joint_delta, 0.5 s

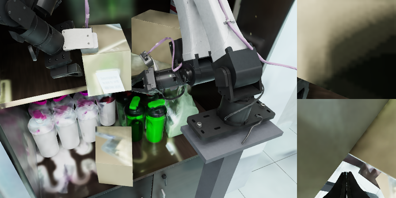R joints 1 140 16 88 -57 14, 269 -165 419, 43 85 -32, 53 -52 -67, 0. L joints -46 106 57 1 3 62, 314 -30 517, 43 -53 -73, -80 15 -58, 85. Camera -287 29 830, 72 -33 -61, -40 -92 3

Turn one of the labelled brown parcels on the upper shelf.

R516483516484520440500 L500513523488503498499
